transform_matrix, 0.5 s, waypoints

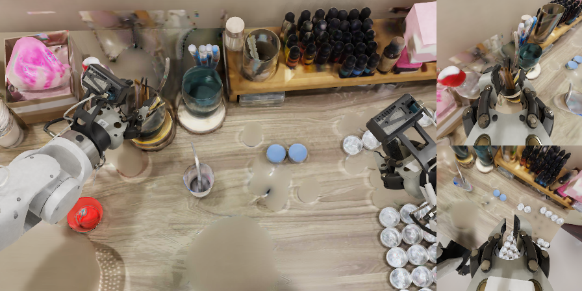R 428 -265 232, 53 37 -76, 57 -82 0, 15. L 575 126 135, 76 -52 -39, -58 -81 -5, 34. Camera 188 -6 1032, 31 -1 -95, -3 -100 0
right matrix: 0.626 0.570 0.532 0.428 0.434 -0.821 0.371 -0.265 0.649 -0.001 -0.761 0.232; gripper: 0.015
left matrix: 0.288 -0.585 0.758 0.575 -0.262 -0.810 -0.525 0.126 0.921 -0.048 -0.386 0.135; gripper: 0.034

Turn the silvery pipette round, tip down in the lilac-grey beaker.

right matrix: 0.626 0.570 0.532 0.427 0.434 -0.822 0.369 -0.266 0.647 0.000 -0.762 0.232; gripper: 0.014
left matrix: 0.287 -0.585 0.759 0.582 -0.262 -0.810 -0.525 0.120 0.921 -0.049 -0.385 0.182; gripper: 0.033
